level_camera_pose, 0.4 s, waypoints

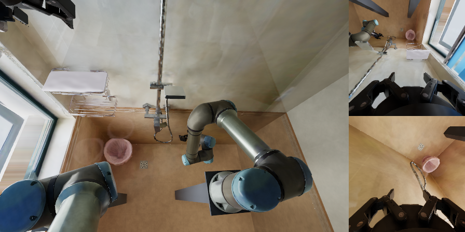R 234 1229 467, -47 76 45, -81 -16 -56, 88. L -253 261 356, -4 87 48, -100 -1 -7, 88. Camera 700, 11 88 45, 99 -13 0
R558807367453576545419484444088 L437565339496587548400499493088

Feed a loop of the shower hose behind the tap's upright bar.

R546823358447562559432511427088
